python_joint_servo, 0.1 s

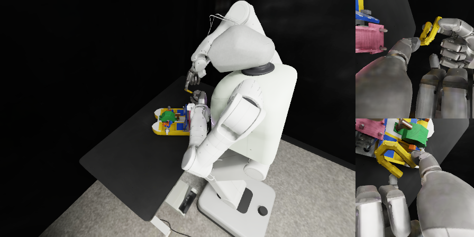R joints 148 -19 -81 107 33 -6 -21, 416 -162 229, -17 66 -74, -26 69 67, 43, tips -50 -71 199, -49 -127 200, -24 -79 96, -4 -83 91, 16 -88 80. L joints 32 -26 21 106 129 -5 -13, 350 -129 229, 90 -38 -20, -18 -76 62, 29, tips -44 76 197, -44 113 197, -25 76 100, -5 79 94, 14 83 85. Camera -22 656 935, 36 -57 -74, -84 -54 0
right.servo_j([2.575, -0.323, -1.414, 1.862, 0.584, -0.109, -0.374])
right.gripper.move(0.043)
right.move_thumb(-0.050, -0.071, 0.199)
right.move_index(-0.049, -0.127, 0.200)
right.move_middle(-0.024, -0.079, 0.096)
right.move_ring(-0.004, -0.083, 0.091)
right.move_little(0.016, -0.088, 0.080)
left.servo_j([0.560, -0.458, 0.371, 1.843, 2.256, -0.087, -0.230])
left.gripper.move(0.029)
left.move_thumb(-0.044, 0.076, 0.197)
left.move_index(-0.044, 0.113, 0.197)
left.move_middle(-0.025, 0.076, 0.100)
left.move_ring(-0.005, 0.079, 0.094)
left.move_little(0.014, 0.083, 0.085)

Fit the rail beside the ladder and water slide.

right.servo_j([2.578, -0.321, -1.406, 1.862, 0.603, -0.111, -0.377])
right.gripper.move(0.029)
right.move_thumb(-0.050, -0.070, 0.199)
left.servo_j([0.520, -0.441, 0.409, 1.845, 2.233, -0.099, -0.218])
left.gripper.move(0.030)
